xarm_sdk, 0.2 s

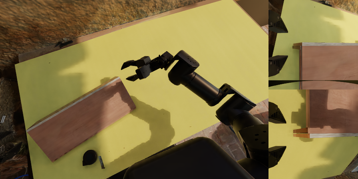R 534 -62 73, 34 61 -71, 82 17 54, 55. L 374 509 125, 57 -36 -74, -82 -18 -54, 56. Camera 155 33 762, 36 -14 -92, -36 -93 0
right.set_servo_cartesian([533.5, -62.2, 73.1, 142.5, -26.6, 120.4])
right.set_gripper_position(431)
left.set_servo_cartesian([374.5, 509.5, 124.7, -143.8, -23.5, -94.0])
left.set_gripper_position(438)

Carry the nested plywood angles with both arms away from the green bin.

right.set_servo_cartesian([533.0, -58.4, 72.3, 142.5, -26.4, 120.5])
right.set_gripper_position(428)
left.set_servo_cartesian([377.7, 506.4, 120.5, -143.7, -23.4, -94.1])
left.set_gripper_position(426)
